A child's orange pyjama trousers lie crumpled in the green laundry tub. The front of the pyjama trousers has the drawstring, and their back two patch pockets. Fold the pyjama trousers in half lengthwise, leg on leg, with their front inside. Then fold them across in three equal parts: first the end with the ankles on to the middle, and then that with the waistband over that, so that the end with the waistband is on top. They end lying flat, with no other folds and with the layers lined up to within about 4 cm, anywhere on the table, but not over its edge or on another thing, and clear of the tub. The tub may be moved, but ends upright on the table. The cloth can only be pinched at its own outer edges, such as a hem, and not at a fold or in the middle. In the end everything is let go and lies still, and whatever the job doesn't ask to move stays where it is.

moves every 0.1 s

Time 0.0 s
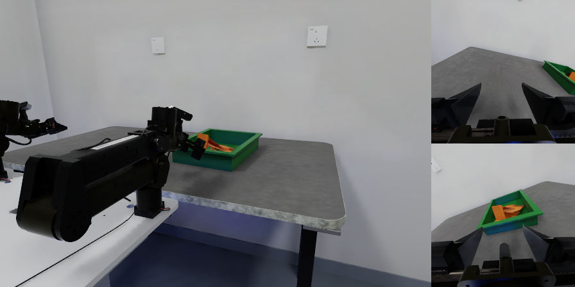C514 R478547453527522594589533467088 L342550504544525586589479460088

R504498505499502505460
R507497510497504509460
R517488524495509520460
R526482535493513530477
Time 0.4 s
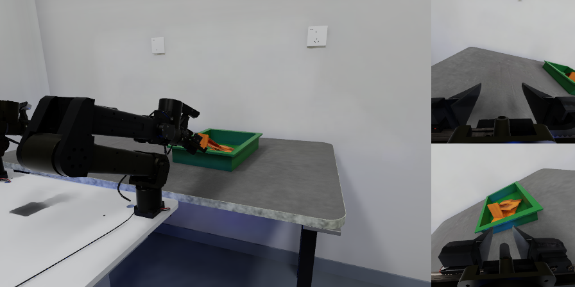C514 R483547458529536589578544457039 L342550504544525586589479460088

R530479541494517534490
R528483541493517535500
R527489538491519535500
R526492537489522535500
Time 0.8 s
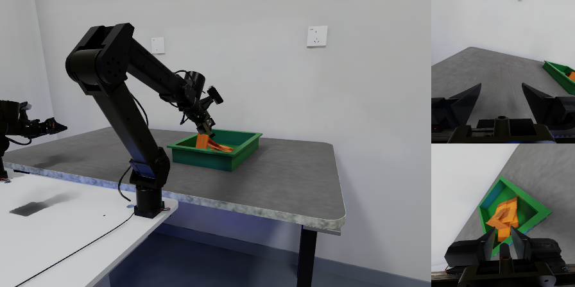C514 R495540475528557577541566437033 L342550504544525586589479460088

R526497535488524534500
R527502532487525533500
R527514528486528531500
R525521527486529529500
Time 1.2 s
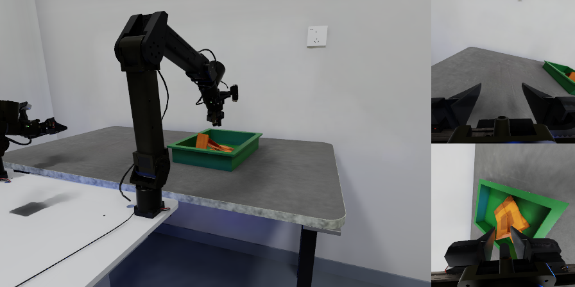C514 R506541489522577559492562422033 L342550504544525586589479460088

R525529525484531528500
R527530524483531527500
R526531521481532524500
R524531519478532523500
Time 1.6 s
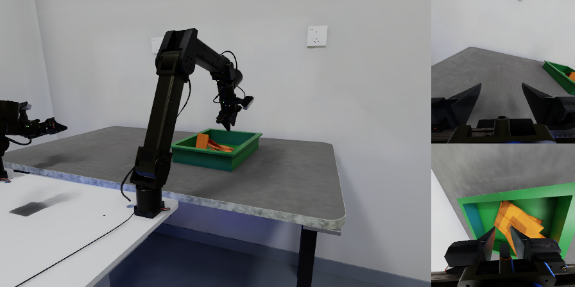C514 R517550501513592537446538425033 L342550504544525586589479460088

R519530515479529520500
R515529509481527517500
R509522502488520511500
R503518495493514507500
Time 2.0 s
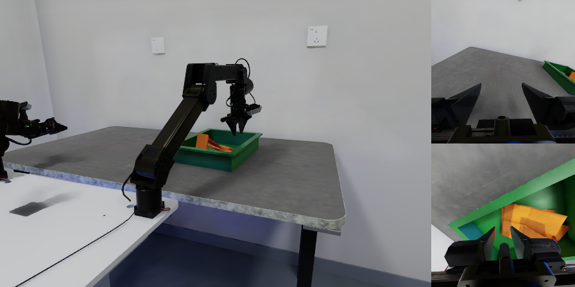C514 R523557507505598520421516440033 L342550504544525586589479460088

R501510496497507503500
R500507498498503501500
R499508497
R499507497
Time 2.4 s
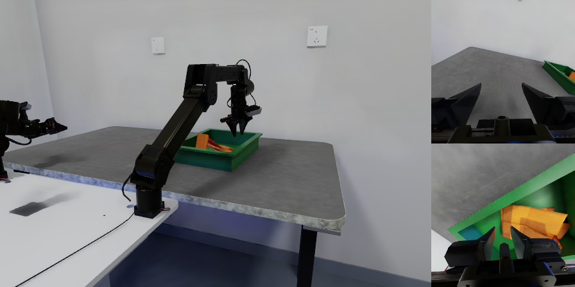C514 R523558507504598520419515443033 L342550504544525586589479460088

R499506497
R499505497
R499505498
R500504498
R500504499
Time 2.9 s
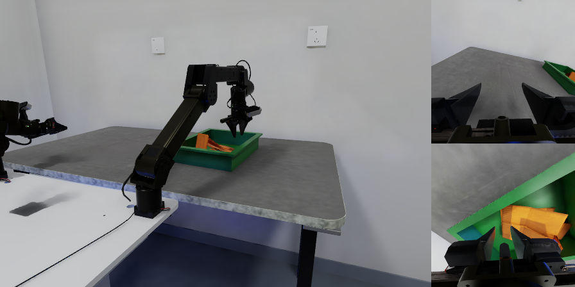C514 R523559507504598519419514444033 L342550504544525586589479460088

R500502499
hold
hold
R500507502499500501500
R500513504499501502500
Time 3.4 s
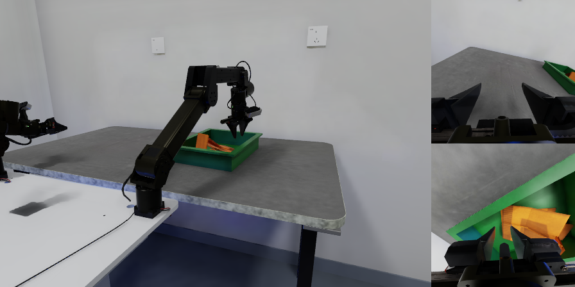C514 R523560507504598518419514444033 L342550504544525586589479460088

R500527507499502504500
R500535510499502504500
R500532510500501503500
R499524508500501502500
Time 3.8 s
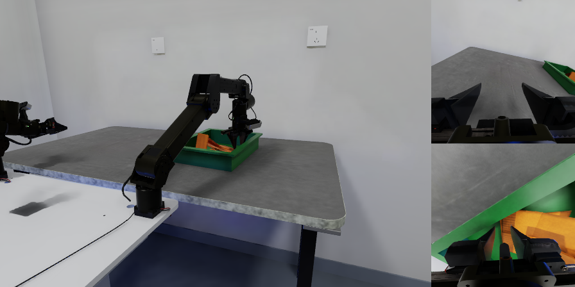C514 R524573509501599515417509445033 L342550504544525586589479460088

R499513506
R499508505
R499503503
R498503501
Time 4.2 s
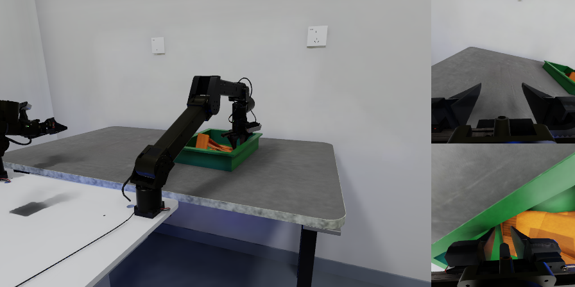C514 R524575510501599516417510446033 L342550504544525586589479460088

R498502501
R498501500
R498501500
R498501500
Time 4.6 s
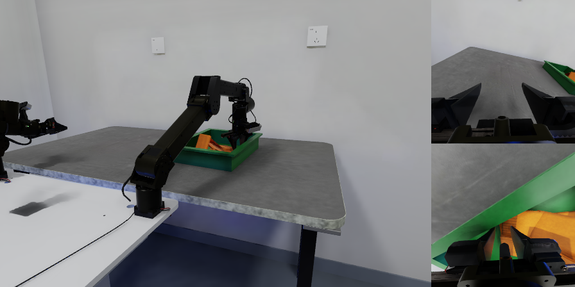C514 R524575511501599516417510446033 L342550504544525586589479460088

R498501500
hold
hold
R500501500500499500467
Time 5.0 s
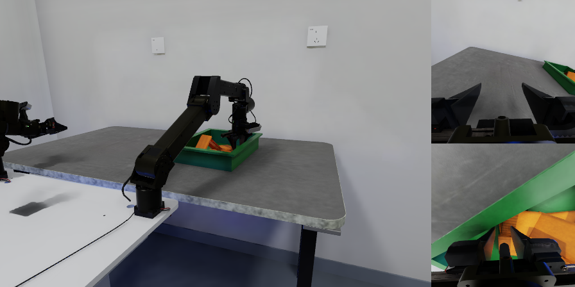C514 R523575511500599516417509446026 L342550504544525586589479460088

R500501500500500500467
R501500500500500500482
R501499500500500500488
R501499500500500500488
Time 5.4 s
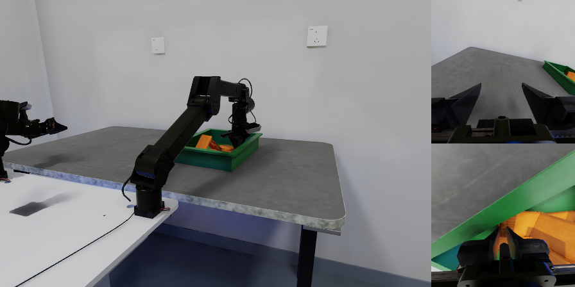C514 R523576511500599516417509446013 L342550504544525586589479460088

R500500500500500500488
hold
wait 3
R500492500501499499490 L503496500500499497460
R499484500501498498490 L506492501499499495460
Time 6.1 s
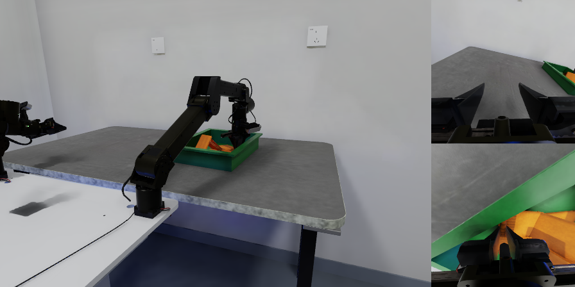C514 R523575510500599516417509445013 L343549503545525586589477460064

R497462500504495495490 L514480502498496488470
R496444500507493492490 L520469503498494482489
R493438501508489489490 L522462505499492478500
R491443501506485486490 L520462506498491477500
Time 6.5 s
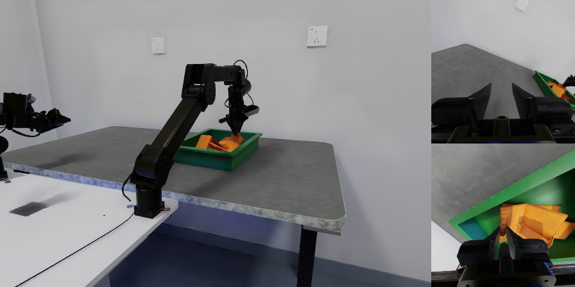C514 R521556511508597525424522438013 L352540504546520586584459465044

R488451500507482482490 L520462505498491477500
R487453500510480479490 L521463504497491477500
R490450505515480477490 L521464504497492477500
R492448508516480476490 L520465504497492477500
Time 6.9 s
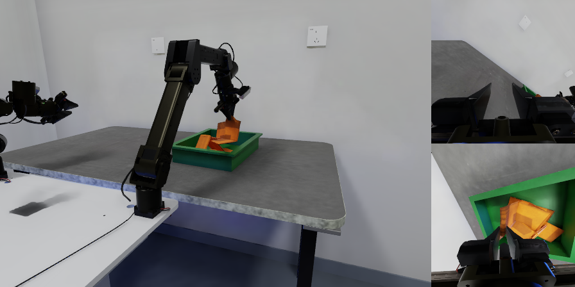C514 R515539510521590538449544426012 L361528504544512589572436473044

R491449507516480475490 L520467504497493477500
R489448506515479475490 L520469504496495477500
R489446507516479475490 L519470503496496478500
R489446506516479475490 L519471503496496478500
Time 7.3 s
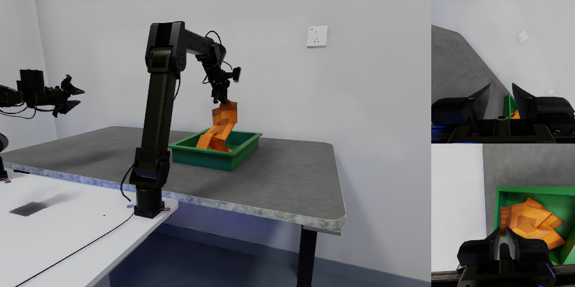C514 R510522511531574560484566427012 L370516505541504591552417480044

R488445505516480475490 L520472503496496478500
R486444506516479476490 L520473503496497478500
R480440506516483479490 L519473502496497478500
R476437505515488481490 L519473502496497478500
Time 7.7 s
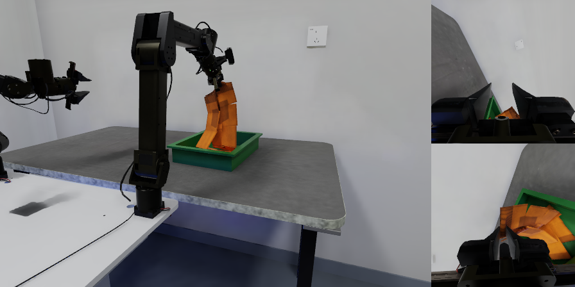C514 R503504513532554578518577439012 L378506506538498592528405486044

R472435503515491483490 L520474502495497479500
R473434501515494485490 L520474502495497479500
R473432500516494485490 L520475502495498479500
R472431500516494485490 L519476503495498479500
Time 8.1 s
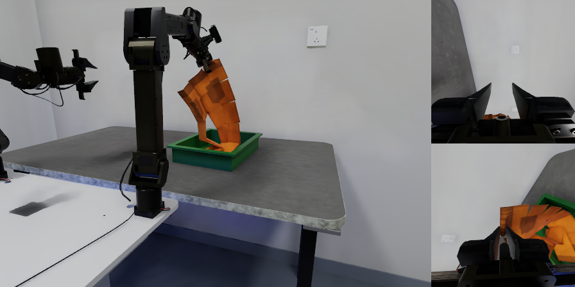C514 R492483514531536588537581454012 L387496507535493593501400492044

R471432499516494485490 L519477502495499479500
R471432498516495486490 L519478502494499480500
R467436497516496487490 L520478502494500480500
R463439496515497489490 L520479502494500480500
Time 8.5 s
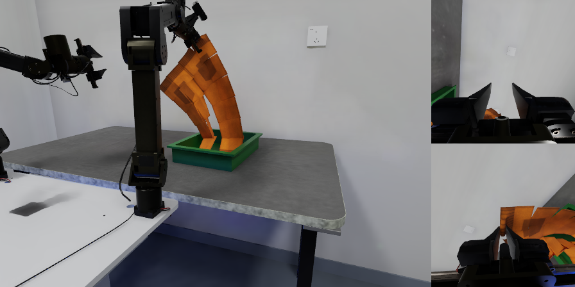C514 R479462515528517594553580470012 L394485507531489594473404498044

R456446496512498491490 L520481502494500481500
R454450496511499493490 L521481502494500481500
R452456495510500494490 L521480502494499481500
R453458495509500495490 L521481502494500481500
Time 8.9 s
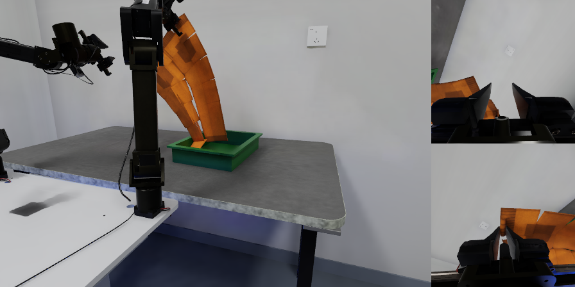C514 R460445515526503596560578481012 L402476508528487595448415504044

R458461495509500495490 L518484502494500483500
R463465494508501496490 L517486502495500485500
R476474495506501497490 L513492501496500490500
R485481495504501498490 L509497501497500494500
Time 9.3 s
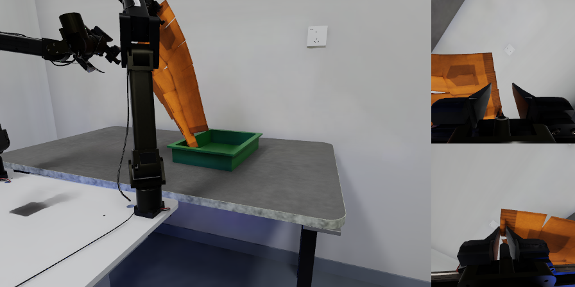C514 R446435514526495596564576487012 L408469508526487596432427508044

R495488496503501498490 L505501501
R498492496 L504503500
R501493497 L503505500
R501491496 L503505500
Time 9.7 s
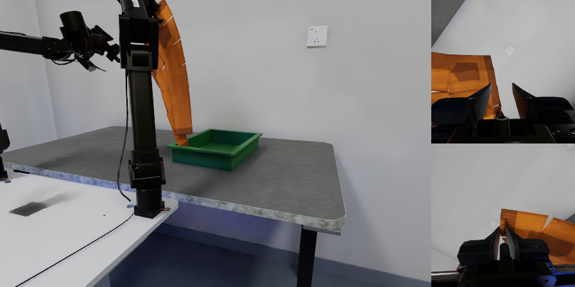C514 R445435515526495596565575486012 L408469508525487596430429509044

R501491496 L503504501
R501491495 L503504501
R501493496 L502503501
R501495497 L501502500
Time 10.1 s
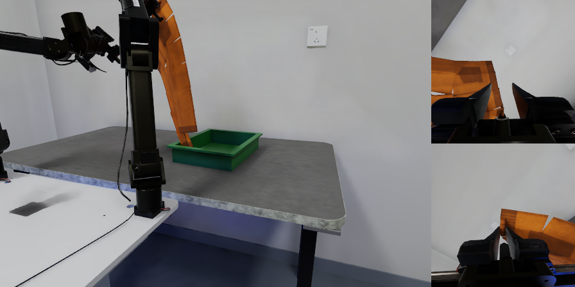C514 R445433513527492596565575488012 L409470508526488596432428509044

hold
hold
hold
hold
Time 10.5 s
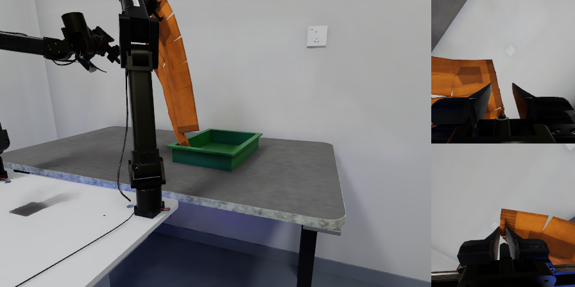C514 R445433513527492596565575488012 L409470508526488596432427509044

hold
hold
hold
hold
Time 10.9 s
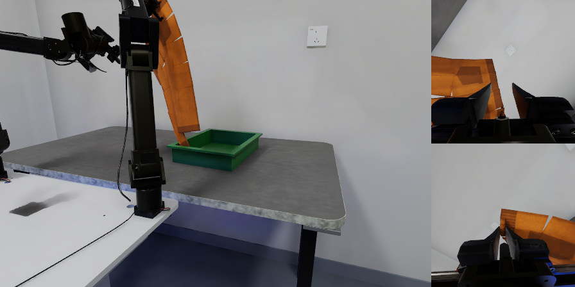C514 R445433513527492596565575488012 L409470508526488596432427509044

hold
hold
hold
hold
